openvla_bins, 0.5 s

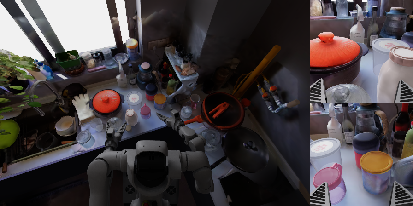R 69 65 1263, -42 -41 81, 90 -32 30, 104. L -278 145 1234, 0 -60 80, 100 1 0, 119. Camera 1301, 2 -50 -86

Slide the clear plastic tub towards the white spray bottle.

83 110 143 117 118 81 223 128 128 128 128 128 128 253
